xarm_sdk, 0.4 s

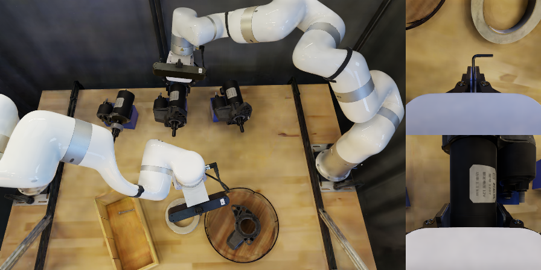R 297 16 97, -36 16 -92, 9 99 14, 63. L -55 -20 85, 17 5 -98, -26 97 0, 3. Camera -324 -67 998, 43 -1 -90, -4 -100 -1
right.set_servo_cartesian([297.3, 16.0, 97.1, 171.4, -21.6, 178.2])
right.set_gripper_position(606)
left.set_servo_cartesian([-54.9, -19.7, 84.6, 179.9, 10.1, -165.0])
left.set_gripper_position(32)

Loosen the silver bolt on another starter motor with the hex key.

right.set_servo_cartesian([297.3, 16.0, 97.0, 171.4, -21.6, 178.3])
right.set_gripper_position(211)
left.set_servo_cartesian([-74.4, -14.2, 80.8, 179.8, 10.1, -165.3])
left.set_gripper_position(3)
